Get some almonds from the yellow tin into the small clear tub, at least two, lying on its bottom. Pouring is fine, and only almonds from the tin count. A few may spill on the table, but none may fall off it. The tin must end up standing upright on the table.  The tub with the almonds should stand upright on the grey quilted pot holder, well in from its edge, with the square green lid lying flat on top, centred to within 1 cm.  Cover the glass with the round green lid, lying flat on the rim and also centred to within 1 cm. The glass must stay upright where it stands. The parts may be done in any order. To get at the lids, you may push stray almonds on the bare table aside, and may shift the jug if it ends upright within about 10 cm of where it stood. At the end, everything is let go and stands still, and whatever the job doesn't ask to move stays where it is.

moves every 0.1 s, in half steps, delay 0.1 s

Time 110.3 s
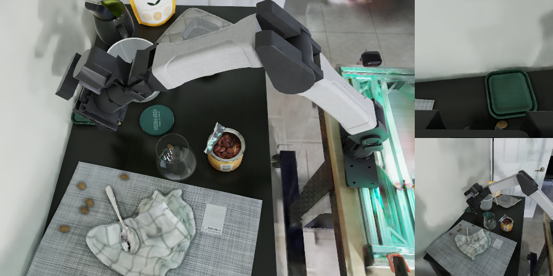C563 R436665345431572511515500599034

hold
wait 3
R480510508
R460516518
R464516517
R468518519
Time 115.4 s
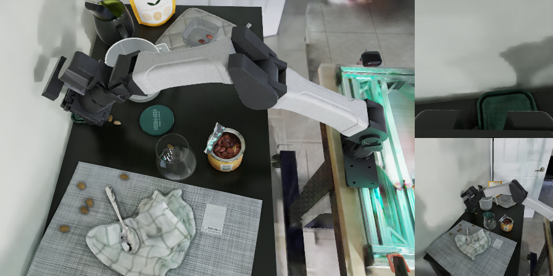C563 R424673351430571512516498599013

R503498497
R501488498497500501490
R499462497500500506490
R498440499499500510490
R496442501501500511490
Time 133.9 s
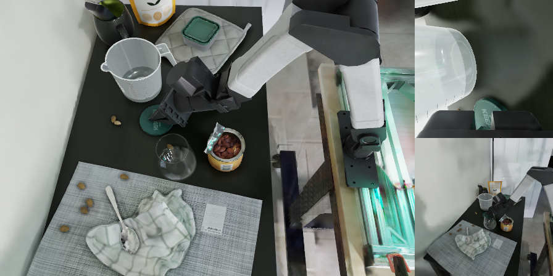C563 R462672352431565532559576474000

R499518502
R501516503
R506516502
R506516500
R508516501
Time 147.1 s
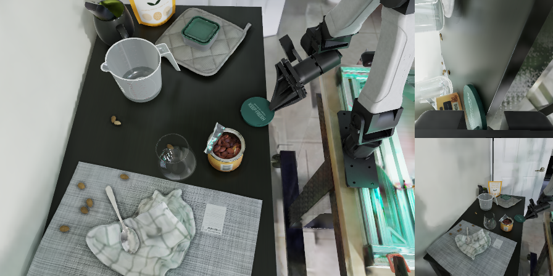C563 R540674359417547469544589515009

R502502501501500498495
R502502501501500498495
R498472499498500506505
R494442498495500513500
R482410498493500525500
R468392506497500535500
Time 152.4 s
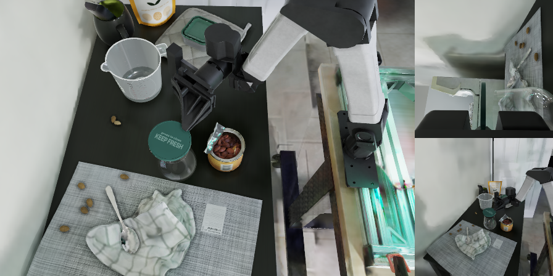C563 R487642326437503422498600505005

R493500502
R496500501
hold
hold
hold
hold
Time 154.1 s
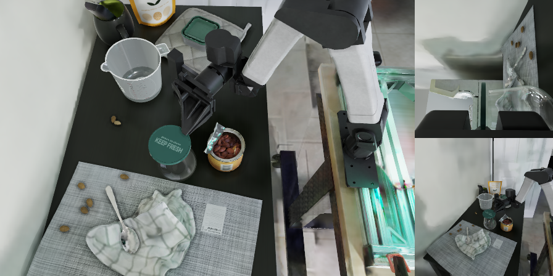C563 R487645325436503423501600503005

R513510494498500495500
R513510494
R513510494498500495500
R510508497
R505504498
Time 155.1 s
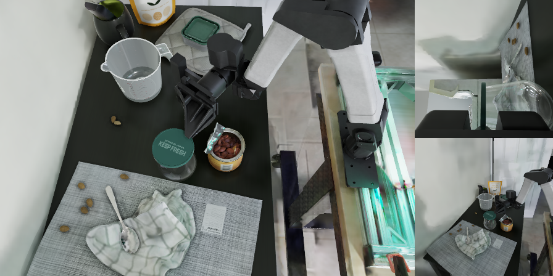C563 R488647325436504423503600502005

R500492500501500503527
R509486511502500501526
R518478523500500500507
R537452546501500503511
R554420569505498510506
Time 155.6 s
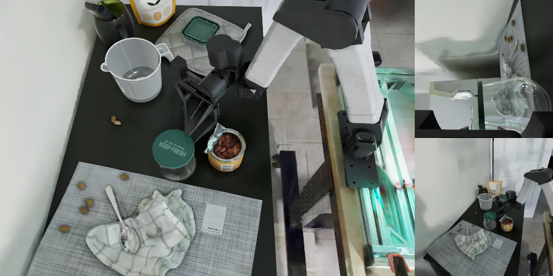C563 R490648325436506424510600499041

R559394573509496516523
R557384562514494526519
R531408538522492539509
R511436523527492545500
R504462512522494535500
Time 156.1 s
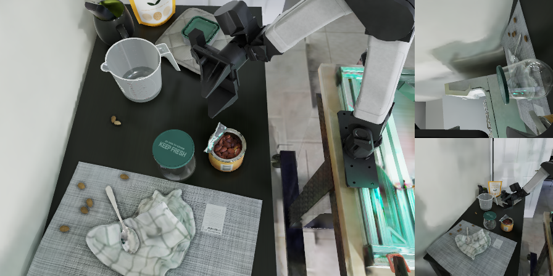C563 R499634336436506424515599495065

R503472510515496524500
R501468511512498521500
R498466512512498521500
R498470512509500516500
R499478508505500510500
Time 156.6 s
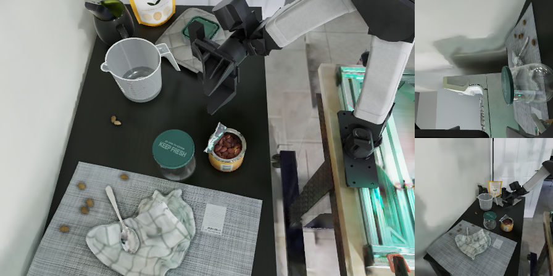C563 R499631337436504423506600501065

R499490504
hold
hold
R501502498498500495500
hold
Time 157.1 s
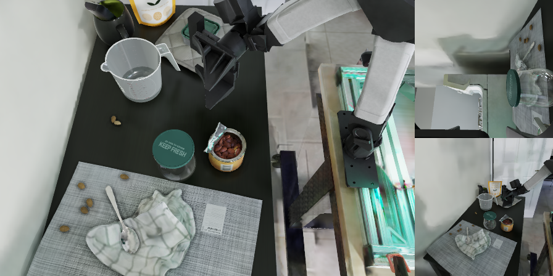C563 R499630338436504423503600503065

hold
hold
hold
hold
hold
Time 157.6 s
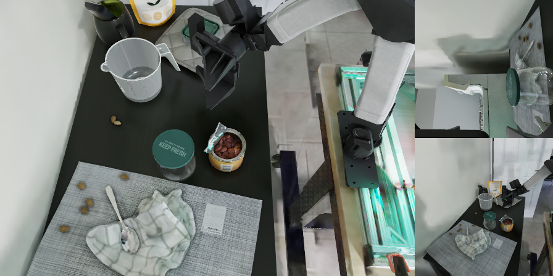C563 R499630337437504423504600502065

hold
hold
hold
hold
hold
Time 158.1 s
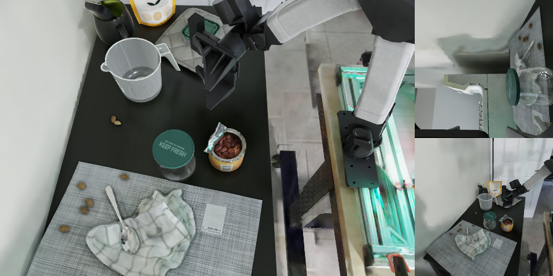C563 R499630337437504423503600502065

hold
hold
hold
hold
hold
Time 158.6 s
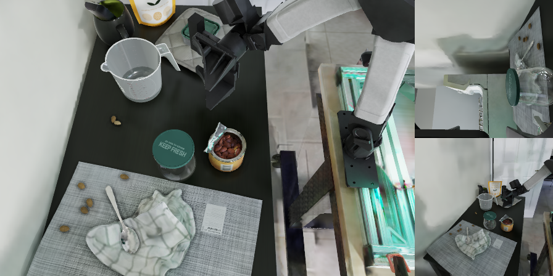C563 R499630338436504423503600502065

hold
hold
hold
hold
hold
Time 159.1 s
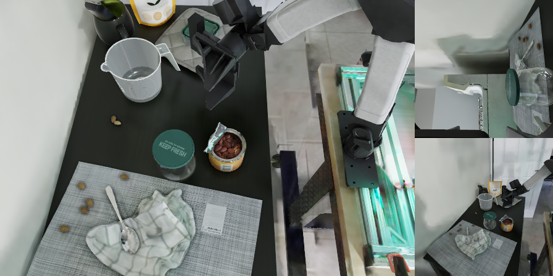C563 R499630338436504423503600503065

done
